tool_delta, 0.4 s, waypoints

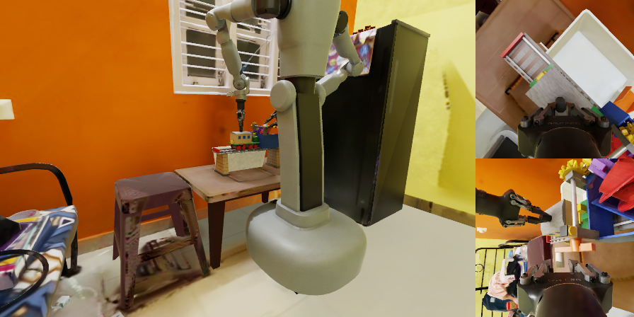R 180 139 1400, -83 53 -19, 48 84 27, 33. L 23 170 1451, 2 100 -3, 25 3 97, 20. Camera 450, 0 25 97, 100 -1 0

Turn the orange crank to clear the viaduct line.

R500501502500500500497 L500500500500500500480
